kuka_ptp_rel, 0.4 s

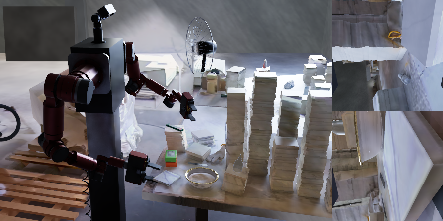R joints 81 -98 42 53 -113 -62 36, 315 -225 28, 98 -9 -19, -19 2 -98, 58. L joints -89 -57 113 -73 50 -50 26, 461 338 124, 46 -86 -22, -11 20 -97, 64. Camera 535 -1769 916, -11 93 -34, 99 11 0

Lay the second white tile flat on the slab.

R: PTP_REL {A1 -1.50, A2 0.12, A3 -0.63, A4 0.24, A5 -0.79, A6 -1.20, A7 0.45}
R: GRIP(58.8)
L: GRIP(63.5)
